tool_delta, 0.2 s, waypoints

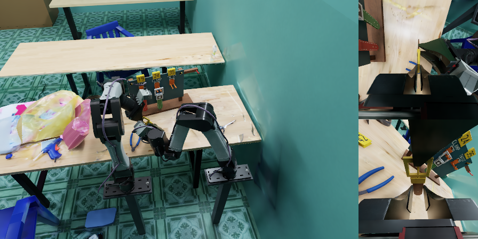R -136 889 803, -39 8 92, 67 -65 35, 30. L -187 826 800, 64 75 18, 38 -11 -92, 7. Camera 974, 0 72 70, 100 0 0

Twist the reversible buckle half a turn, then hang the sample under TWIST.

R502502500499500502487 L501500499502501506493
